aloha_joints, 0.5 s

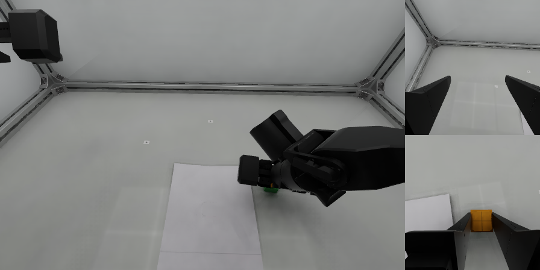R joints 36 89 38 -19 22 43, 276 -170 48, 48 -11 -87, -19 -98 1, 26. L joints 1 71 74 -44 -1 -1, 356 307 309, 76 4 -65, 5 -100 0, 86. Camera 42 11 439, 70 -1 -72, -1 -100 1
[0.026, 1.239, 1.294, -0.763, -0.015, -0.020, 1.00, 0.632, 1.552, 0.668, -0.327, 0.378, 0.754, 0.31]

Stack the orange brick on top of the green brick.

[0.026, 1.239, 1.294, -0.763, -0.015, -0.020, 1.00, 0.630, 1.570, 0.652, -0.293, 0.374, 0.745, 0.16]
